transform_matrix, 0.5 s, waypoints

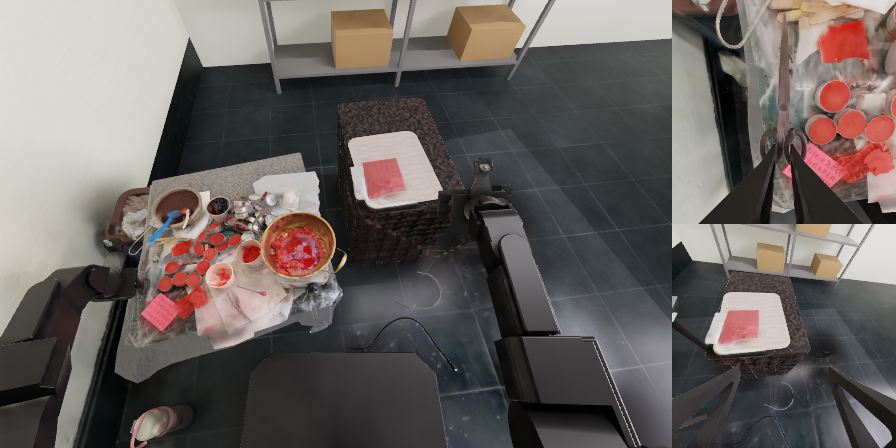R 603 -280 210, 83 -9 -54, -1 -99 15, 99. L 430 534 45, 22 2 -98, 12 -99 1, 15. Base. Camera 219 24 730, 50 0 -87, 0 -100 0
right matrix: 0.552 -0.006 0.834 0.603 0.121 -0.989 -0.087 -0.280 0.825 0.149 -0.545 0.210; gripper: 0.099
left matrix: 0.968 0.120 0.220 0.430 0.119 -0.993 0.019 0.534 0.221 0.008 -0.975 0.045; gripper: 0.015
base: 0.000 0.000 0.000

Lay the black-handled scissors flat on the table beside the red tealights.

right matrix: 0.551 -0.006 0.835 0.603 0.121 -0.989 -0.087 -0.280 0.826 0.149 -0.544 0.210
left matrix: 0.970 0.126 0.210 0.432 0.125 -0.992 0.020 0.537 0.210 0.007 -0.978 0.027; gripper: 0.000
